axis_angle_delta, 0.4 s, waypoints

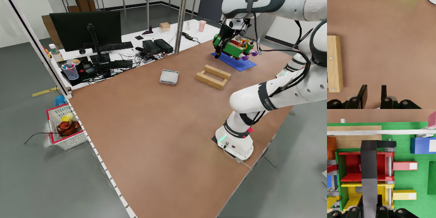R 539 -379 296, -1 -1 -100, 100 -7 -1, 19. L 336 347 353, 0 0 -100, -23 97 0, 24. Camera -50 1170 752, 47 -48 -74, -66 -75 7

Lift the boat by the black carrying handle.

right position: -1.7 -7.3 -1.6; rotation: -0.08 0.03 -1.00 3.7; gripper: 0.0
left position: 0.0 0.0 0.0; gripper: 2.4
